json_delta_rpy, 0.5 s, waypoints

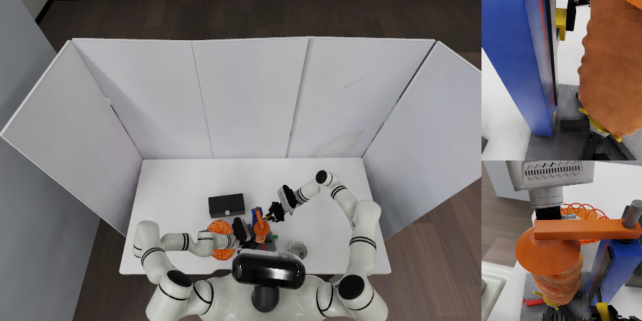R 355 -50 133, -17 60 -78, 96 27 0, 12. L 274 35 30, 23 -49 -84, -92 -39 -3, 0. Camera -84 42 1311, 52 3 -85, 2 -100 -2

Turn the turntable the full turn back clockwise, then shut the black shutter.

{"right": {"rotation": {"roll": -0.1, "pitch": 0.0, "yaw": -0.1}, "grip": 0.00}, "left": {"position": {"x": 7.1, "y": 1.0, "z": 1.2}, "rotation": {"roll": 0.2, "pitch": -1.0, "yaw": -1.3}}}
